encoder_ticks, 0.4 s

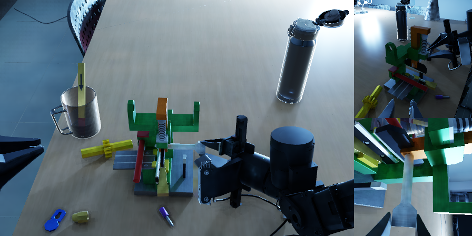R joints 18 105 45 46 -28 -82, 429 -75 102, 65 72 -25, 36 0 93, 22. L joints 8 73 35 21 64 21, 328 195 196, 55 -83 -12, -84 -55 -6, 15. Camera -58 -41 600, 75 3 -65, 5 -100 0
2254,3241,2556,2573,1735,1110,22,2136,2884,2444,2289,2777,2287,15

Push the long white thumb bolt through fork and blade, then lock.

2261,3338,2503,2864,1757,1044,0,2136,2889,2448,2282,2787,2289,14
